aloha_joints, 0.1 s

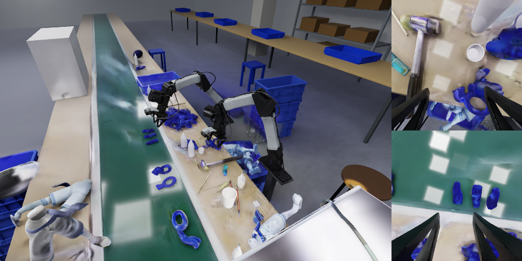R joints 9 132 125 -58 0 1, 540 -222 139, 42 7 -91, 15 -99 0, 57. L joints -55 111 83 -58 -15 -67, 252 32 79, 25 11 -96, 23 -97 -5, 93. Camera 727 929 878, -30 -76 -57, -93 37 -1
[-0.953, 1.940, 1.442, -1.016, -0.270, -1.169, 0.95, 0.163, 2.296, 2.178, -1.016, 0.001, 0.009, 0.58]

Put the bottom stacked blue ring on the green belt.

[-1.120, 2.037, 1.595, -1.128, -0.311, -1.551, 0.96, 0.163, 2.303, 2.179, -1.017, 0.008, 0.007, 0.59]
